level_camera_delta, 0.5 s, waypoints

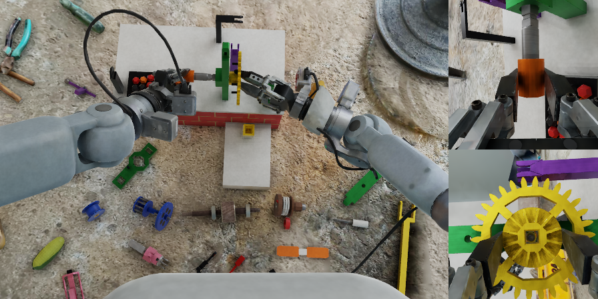R 30 987 420, -90 0 44, 0 100 1, 56. L -79 985 424, 39 66 64, -4 71 -70, 24. Camera 1201, 0 97 26, 100 0 0

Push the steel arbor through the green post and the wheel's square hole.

R501500500500500500459 L518498499499500499476
